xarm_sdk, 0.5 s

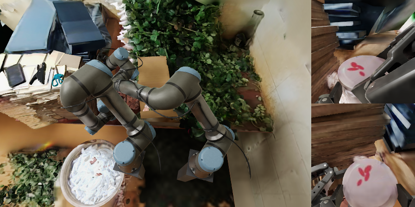R 547 492 176, 9 68 -73, 99 -9 4, 88. L 539 495 156, 92 35 -19, 35 -94 0, 88. Camera -169 49 1098, 48 3 -88, 7 -100 0
right.set_servo_cartesian([547.3, 492.1, 176.3, 176.9, -43.2, 86.8])
right.set_gripper_position(850)
left.set_servo_cartesian([538.8, 495.0, 155.6, -178.6, -79.0, 19.2])
left.set_gripper_position(850)

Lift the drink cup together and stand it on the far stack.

right.set_servo_cartesian([548.1, 495.9, 173.2, 176.9, -43.3, 86.9])
right.set_gripper_position(825)
left.set_servo_cartesian([542.2, 495.2, 153.6, -179.6, -78.9, 20.0])
left.set_gripper_position(825)
